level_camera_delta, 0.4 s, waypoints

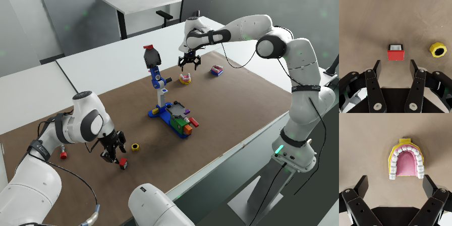R 132 791 1210, 1 100 -1, -99 1 -13, 87. L -217 790 521, 24 97 -9, 35 0 94, 58. Camera 868, 0 70 71, 100 0 0

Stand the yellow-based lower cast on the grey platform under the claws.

R481520492501496500501 L500500500500500500501
